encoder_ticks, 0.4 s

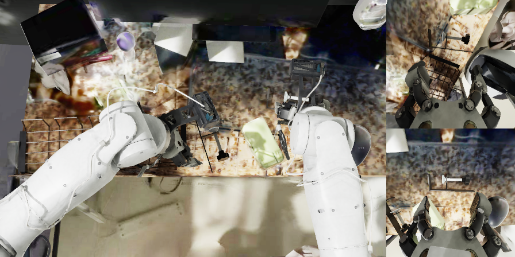R joints -56 -78 74 -74 -76 14 63, 573 -231 66, 55 -2 -83, -2 -100 1, 100. L joints 43 -71 -35 -80 48 -17 -61, 465 22 84, 23 -40 -89, -88 -48 -1, 97. Camera 187 -12 1055, 30 2 -95, 7 -100 0
1407,1155,2887,1201,1180,2208,2768,100,2532,1241,1655,1143,2598,1849,1350,97

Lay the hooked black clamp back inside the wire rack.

1441,1155,2898,1244,1187,2208,2776,101,2489,1174,1682,1237,2609,1797,1364,101
